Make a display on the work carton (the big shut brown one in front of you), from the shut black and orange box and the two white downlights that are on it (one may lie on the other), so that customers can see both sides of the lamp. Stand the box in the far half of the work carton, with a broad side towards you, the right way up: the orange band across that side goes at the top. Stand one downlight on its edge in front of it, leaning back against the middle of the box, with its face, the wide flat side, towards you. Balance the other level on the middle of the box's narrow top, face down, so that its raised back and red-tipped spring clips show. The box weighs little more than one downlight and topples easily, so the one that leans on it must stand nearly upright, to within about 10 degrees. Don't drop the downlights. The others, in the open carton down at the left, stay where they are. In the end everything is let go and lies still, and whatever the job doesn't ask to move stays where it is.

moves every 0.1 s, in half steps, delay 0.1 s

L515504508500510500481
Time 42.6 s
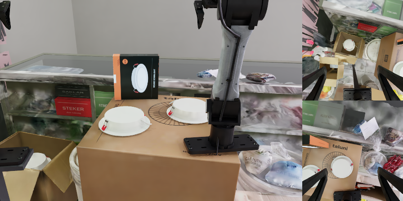C522 R552521471496588547600500508098 L376521451496587548599498512098

L531508516502518499481
L567518536505542497490
L598526554508560494500
L621528568510576492500
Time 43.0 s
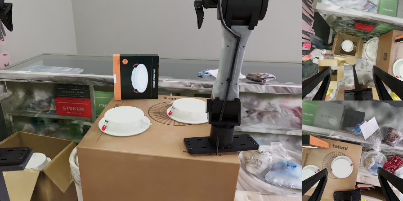C522 R552521471496588547600500508098 L383523454504587549600498497080

L630528575513584491500
L635528578513588491500
L639526577515590489500
L642524576516590487500
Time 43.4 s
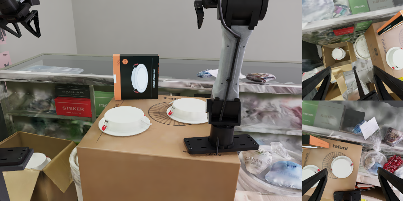C522 R552521471496588547600500508098 L403530466527586544589494456080

L642518576518590488500
L642510576520592487500
L643508572520592485500
L642510565519594484500
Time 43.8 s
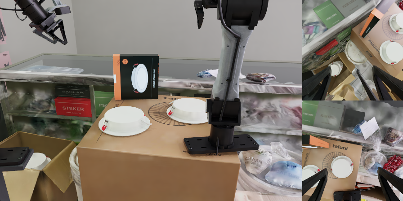C522 R552521471496588547600500508098 L424536479548582530561494421080

L640514559516594486500
L634518541512586486500
L626522522507578487500
L607522492499556489500
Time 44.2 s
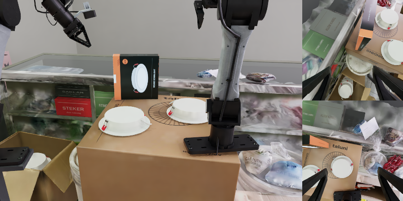C522 R552521471496588547600500508098 L445540493561578515523501403080

L592518478496538493500
L565514465491520494500
L547506471491510494500
L528504480491506494500
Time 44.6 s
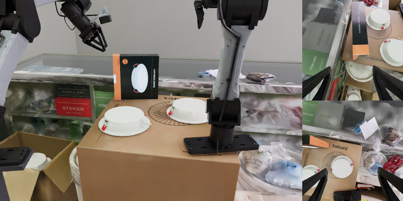C522 R552521471496588547600500508098 L457544491563577506507502400080

L516498487493502494500
L509494490493502494500
L509494490493502494500
L509494490493502494500
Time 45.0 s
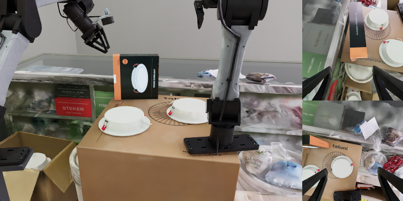C522 R552521471496588547600500508098 L458544491564577506507502400080

L509498488493502494500
L507500487491502494500
L507500487491502496500
L507498487491502494500
L507498487491502494500
L507500487491502496500
L509500488491502496500
L507500487493502496500
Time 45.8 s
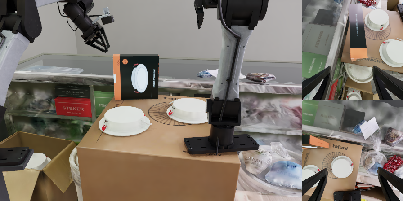C522 R552521471496588547600500508098 L458543492564577506507502400080

L507500487491500496500
L507502487491500496500
L507502487491502496500
L516506486491500496500
L525510484491500496500
L544520480491498496500
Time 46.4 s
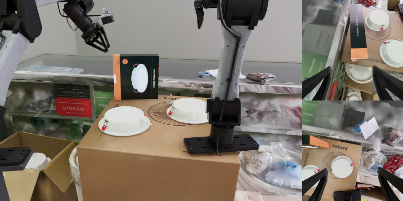C522 R552521471496588547600500508098 L458545491564577505507501400080

L561520479495498495500
L566520484499498496500
L556506492503496495500
L539490502508496494500
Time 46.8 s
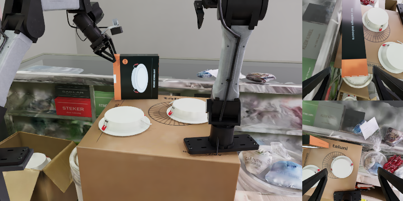C522 R552521471496588547600500508098 L468554488563577501506496400080

L526490503506494493500
L522488502505496495500
L519490499503496495500
L519486497
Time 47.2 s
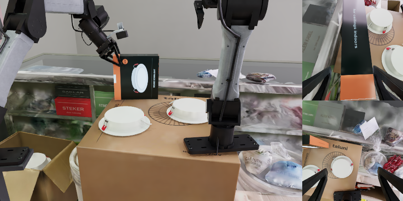C522 R552521471496588547600500508098 L471557490564577503508498400080

L518490492
L514486493
L514488493
L514490493
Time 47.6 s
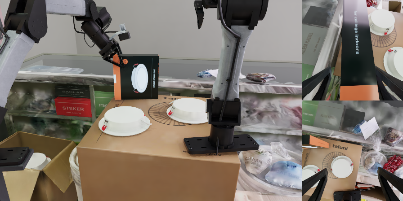C522 R552521471496588547600500508098 L473558490565576504508498400080

L515494491
L511492490
L506492491
L504490491
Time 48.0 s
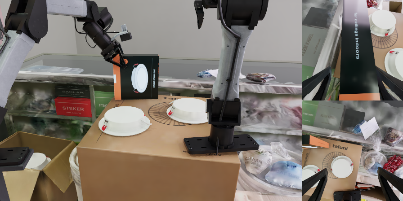C522 R552521471496588547600500508098 L475559490565576504508499400080

L502488490
L502488490
L502488490
L502486490
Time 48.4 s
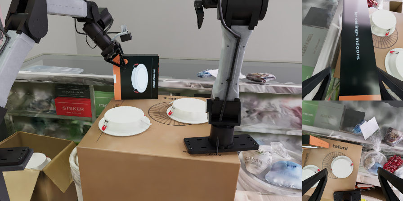C522 R552521471496588547600500508098 L475559490565576504508499400080

L502486490
L502486490
L502486490
L502486490
L502486490
L502486490
L502486492
L500486494
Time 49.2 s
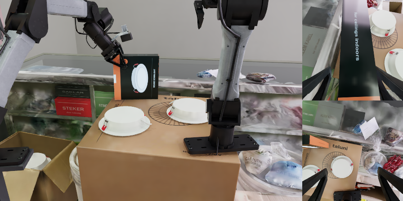C522 R552521471496588547600500508098 L475559490565576504508498400080

L499488496
L497490495
L497492495
L497492495
L498492493500500500491
L498492491500500500491
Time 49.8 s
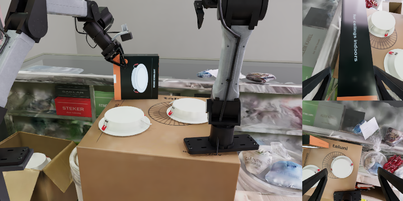C522 R552521471496588547600500508098 L475559490565576504508498400077

L499492489500500500482
L501490490500500500482
L501490494502500500482
L501492496502500499482
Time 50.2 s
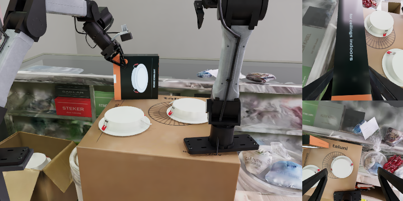C522 R552521471496588547600500508098 L475558488565576504508498400052

L500490498502500499482
L500488502502500499482
L505468503506502493482
L511450505509504490491
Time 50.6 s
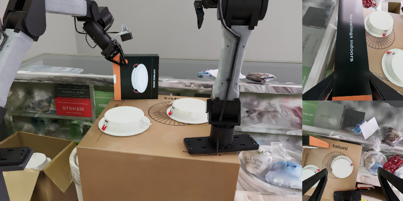C522 R552521471496588547600500508098 L475558488565576504508498400041

L514424503512504485491
L517400504515504481491
L517400496501494480490
L516402486485484480490
